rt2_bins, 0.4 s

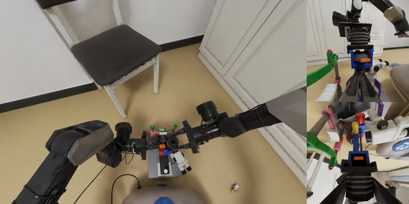R 326 -39 340, -16 85 -50, -98 -18 1, 42. L 325 8 267, -1 -99 -16, -100 1 0, 2. Camera 230 40 823, 51 0 -86, -1 -100 0

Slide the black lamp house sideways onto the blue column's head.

0 127 134 128 129 125 128 185 128 128 128 128 128 128 251
